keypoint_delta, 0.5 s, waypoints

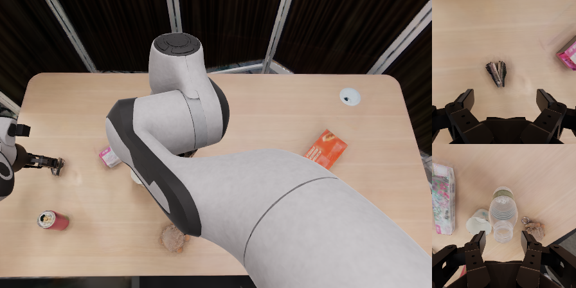R -101 650 238, -15 98 -17, 74 0 -68, 50. L -490 770 241, 2 98 18, 100 -1 -6, 85. Camera 890, 1 93 37, 100 -2 0

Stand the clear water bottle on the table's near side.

R499506500519501484482501518 L497551500488503515490500473
